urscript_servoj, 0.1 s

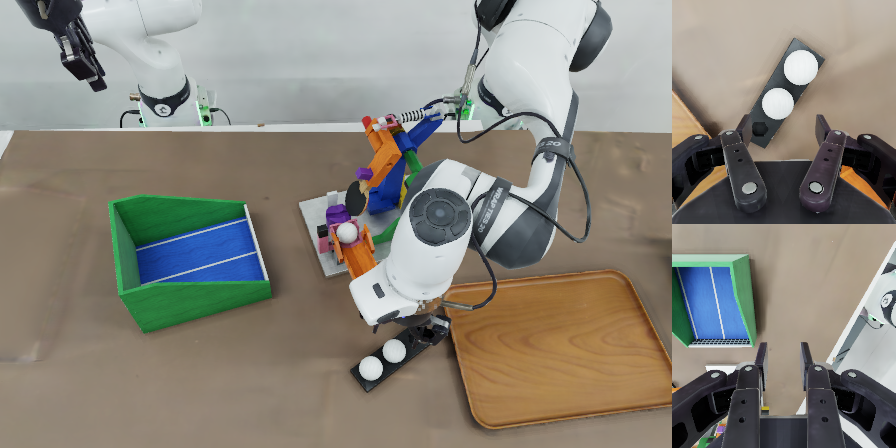R joints 17 -37 -14 -126 -1 89 80, 349 -394 340, -4 13 -99, -96 -29 0, 29. L joints -22 45 -18 -63 11 108 -9, 678 81 83, -2 -3 -100, -39 -92 3, 63. Camera 1030 -45 896, -58 3 -82, 2 100 2
servoj([0.2887, -0.6418, -0.2410, -2.2067, -0.0156, 1.5581, 1.4039]) # right
rq_move(170) # right
servoj([-0.3826, 0.7864, -0.3089, -1.1054, 0.1884, 1.8808, -0.1567]) # left
rq_move(72) # left

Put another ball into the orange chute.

rq_move(172) # right
servoj([-0.3905, 0.7995, -0.3025, -1.0974, 0.2219, 1.8895, -0.1598]) # left
rq_move(71) # left
